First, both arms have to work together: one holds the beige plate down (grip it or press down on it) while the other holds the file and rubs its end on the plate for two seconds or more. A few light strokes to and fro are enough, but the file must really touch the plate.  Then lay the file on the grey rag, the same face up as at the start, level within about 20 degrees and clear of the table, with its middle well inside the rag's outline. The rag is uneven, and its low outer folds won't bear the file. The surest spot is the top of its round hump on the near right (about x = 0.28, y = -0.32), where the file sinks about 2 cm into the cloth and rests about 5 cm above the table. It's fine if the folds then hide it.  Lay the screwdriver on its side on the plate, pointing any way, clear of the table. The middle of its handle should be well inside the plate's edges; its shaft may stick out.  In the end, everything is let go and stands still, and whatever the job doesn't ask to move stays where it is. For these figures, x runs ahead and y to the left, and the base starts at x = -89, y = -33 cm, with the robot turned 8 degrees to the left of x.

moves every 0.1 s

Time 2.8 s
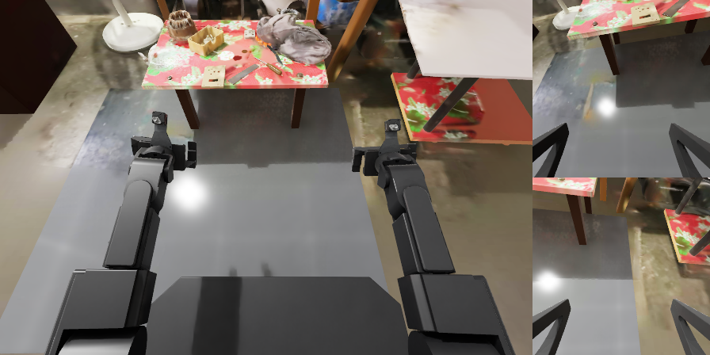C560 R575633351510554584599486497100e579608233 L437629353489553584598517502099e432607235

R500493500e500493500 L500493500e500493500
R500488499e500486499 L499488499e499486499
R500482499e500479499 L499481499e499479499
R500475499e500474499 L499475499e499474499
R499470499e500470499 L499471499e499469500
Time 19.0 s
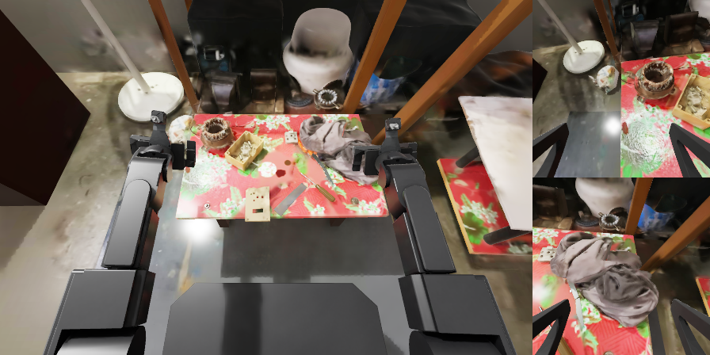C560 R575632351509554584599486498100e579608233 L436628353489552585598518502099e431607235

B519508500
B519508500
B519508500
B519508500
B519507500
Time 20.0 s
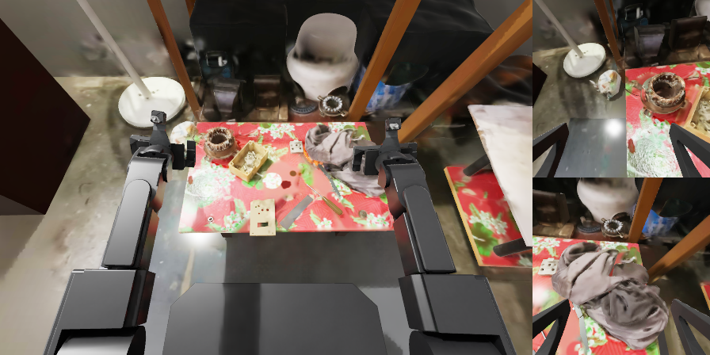C560 R575632351509554584599486498100e579608233 L436628353489552585598518502099e431607235

B510504500
B506503500
hold
hold
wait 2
R496501497498502501500 L505501496500502500500
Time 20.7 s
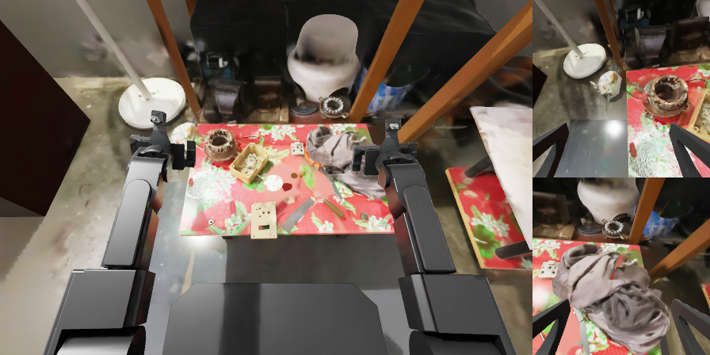C560 R575632351510554583599486497100e578608233 L436628353489552585598518502099e431607234

R491503494496504502500 L509503493499505499500
R477505489493507505492 L520508484498510499485
R469509484489510508492 L526510477498514499485
R459508480487512511488 L536513470498520498475
R456509478486514511492 L536513467498522499484
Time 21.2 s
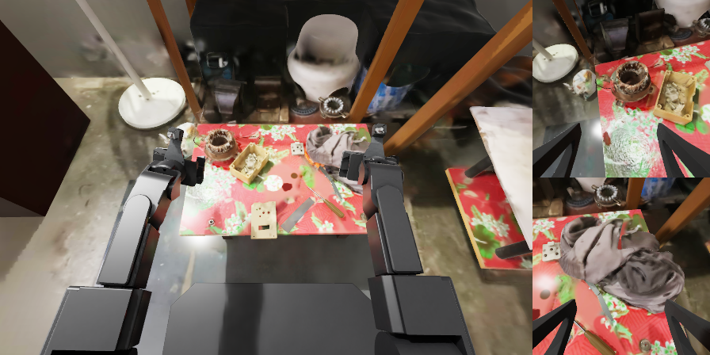C560 R565639342519572566598494479085e565611233 L451634344512555582597512478070e429607228

R452510478486515511487 L536516465497522500476
R452512478485514512492e466499507 L540518465497522499485
R453517479486513511490e476497509 L539522466497520499478
R457520482487511508494 L536526466497519499487
R470514490491505505491e488497509 L519520478497512500481e491496497
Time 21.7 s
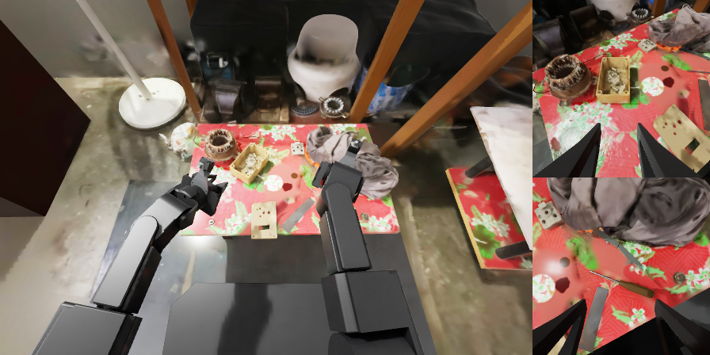C560 R546648330519589541589502454065e549611236 L471643329542556572584507446032e424605223

R466518490492505507494e491497510 L516527477496510501489
R487511495495504502500e504498509 L508518485498507501495e494497500
R492506498e508499507 L503514488497504502500e494497500
R497499502e513499506 L496506495e494497499
R489511495495504502500 L511518484498508501500
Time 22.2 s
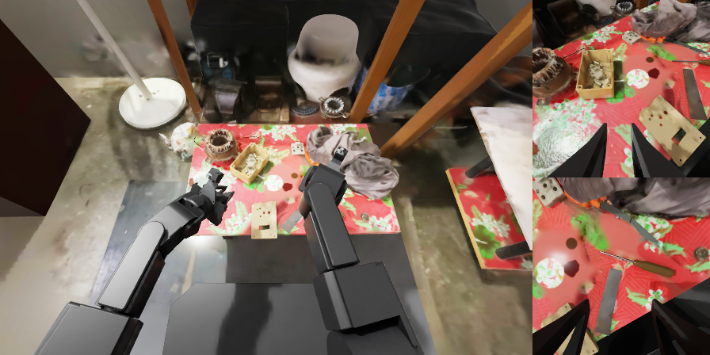C560 R540653327517593533585503448061e548610239 L477648325548556567579505439023e423605223

R488511494495504502495e502498509 L511517484498508501489e495497501
R486507496497500502495e507498509 L502514489497504503489e496497501
R481512493495503502500 L510517486499507501494
R490512495495504502500e501497510 L509516487499507501500e496498503
R474521488491506505500 L518528478496510501500
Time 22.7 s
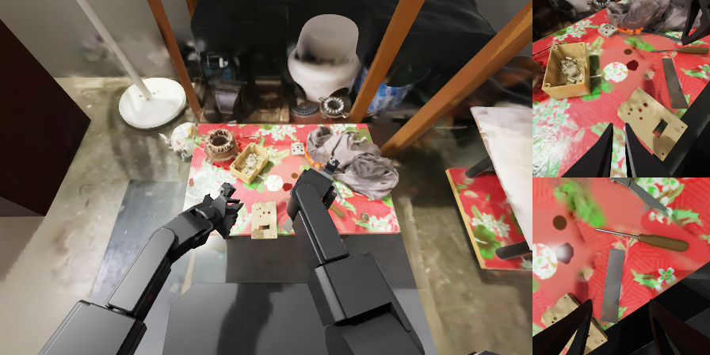C560 R533660322514596522580502440055e548609242 L484655319556557560572503431011e423605224

R483511493495503502500e497497511 L511517486498507500495e498498505
R475515490493504505500e493496511 L514521483497508501495
R488508496497502501500e500497510 L508510492499505500500e499499506
R484514493494504503500 L514516487498508501505
R482512493495504503495 L512514490499507500496
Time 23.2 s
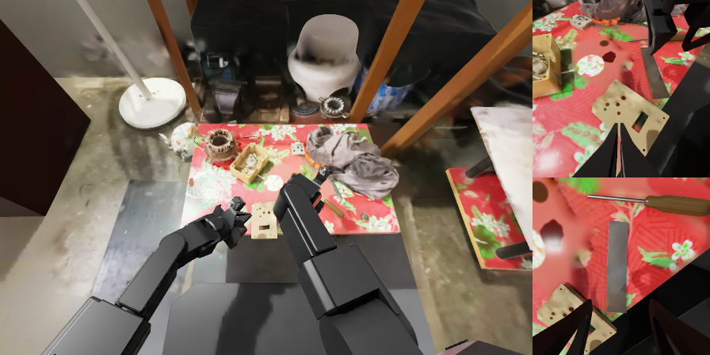C560 R525667318510599512575501434054e546608246 L490663312563558552564501423001e424605226

R481510492495503503495 L511514490499506501500
R490504496497502502500e501497508 L506507495499503501500
R498501500e507498508 L505502498
R504497507502498498500 L504498501
R505498505 L504498501
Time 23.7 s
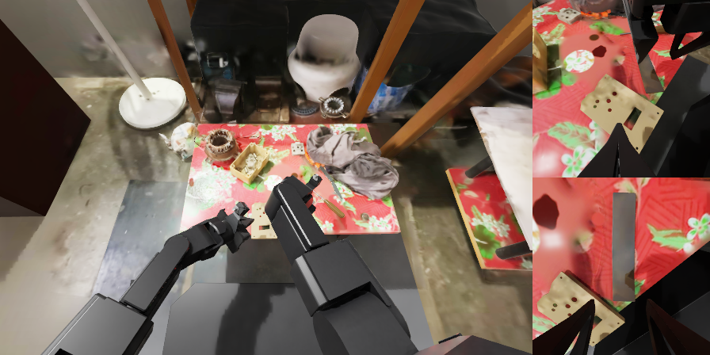C560 R520669316506600508573501431050e543608248 L491666310564559550561501421000e424605227

R504499503 L504499500
R504499502 L503499500
R504499502 L503499499
R504499502 L503499500
R504499502 L503499500
R504499502 L503499500
R502498502 L503499500
R500498502 L503499500
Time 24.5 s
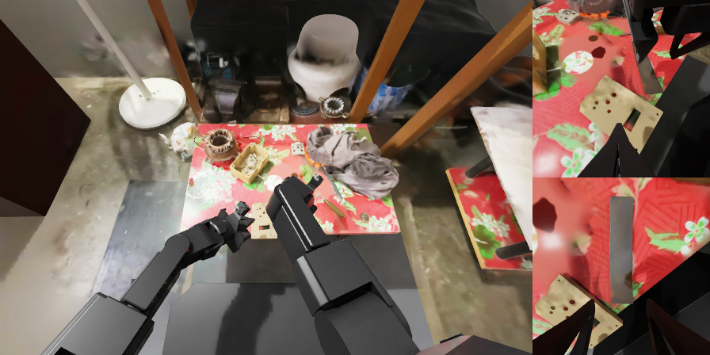C560 R521670316507599508573500431050e544608248 L492666311564559550561501421000e424605227

R500498502
R500498502
R500498502
R500498502
R500498502
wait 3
R501502501 L501502500
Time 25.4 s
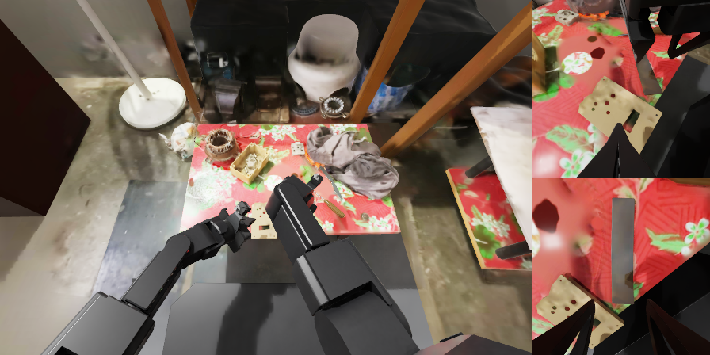C560 R521669317507599509573500432050e544607249 L492666311564559549561501420000e424605228

R501502501e506499505 L501502500e501499501
R501504500 L501504500
R505510502 L502510502
R502516501 L503516503
R501512497498502501500e500498505 L502512501
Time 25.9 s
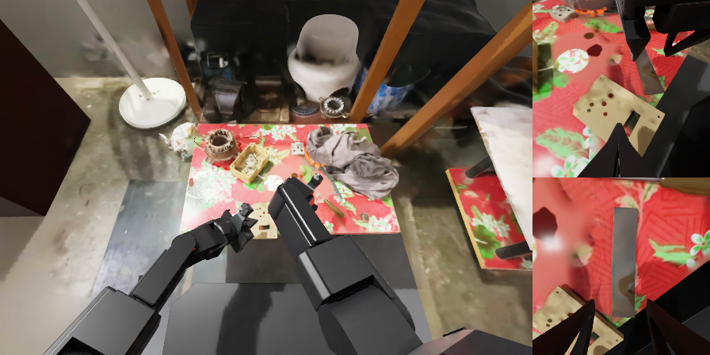C560 R522673318508599510573501432050e546607251 L494670311565558549560500420000e426606230

R498505496497502501500e501498503 L500505499
hold
hold
hold
R499500498
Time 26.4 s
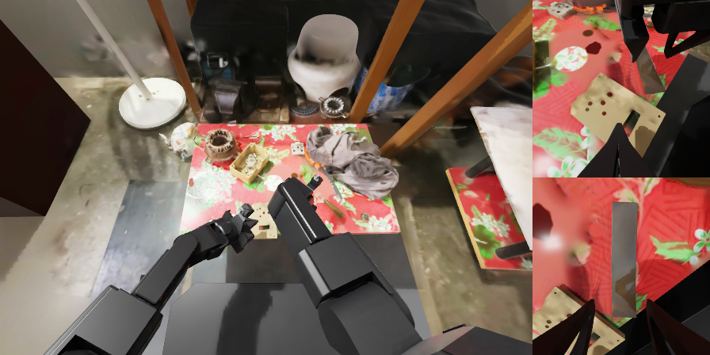C560 R522674318508599509573500431050e546607252 L494671311565559549560500420000e426606231

hold
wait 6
R500507499e500507498 L499506500e499506501
R500514499e500514498 L499513500e499513501
R500521499e500521498 L499520500e499520501
R500521499e500521498 L499520500e499519501
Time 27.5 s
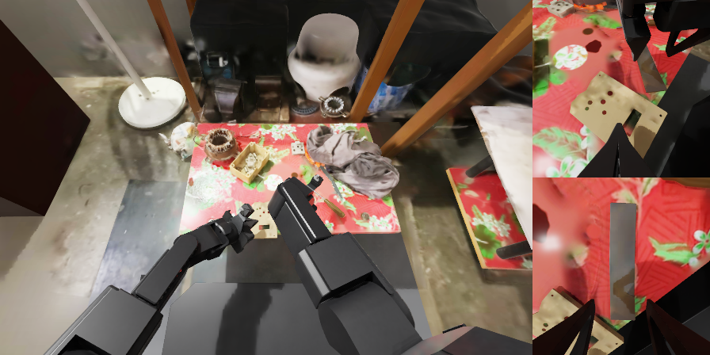C560 R522674318508599508573500432050e546607252 L494671311564559549560500420000e426606231

R499519499e500519498 L499519499e499518501
R499517499e500517498 L498517499e499516501
R499515499e500515498 L498515499e499514501
R499513498e500513498 L498513500e499512501
R499511499e500511498 L498511500e499510501
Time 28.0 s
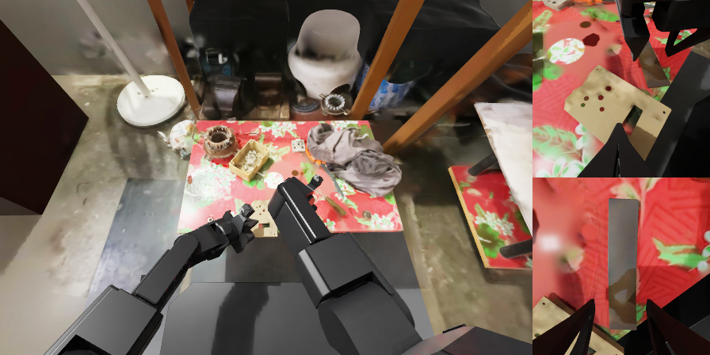C560 R522674318509599509573500432050e546607252 L494671311565559549560500420000e426606231

R499509500e500509499 L498509500e499508501
R498507498e500507499 L498508499e499506500
R498505500e500507498 L499506499e499506500
R498504499e500506498 L498505499e499505500
R498504499e500507498 L498505499e499505500
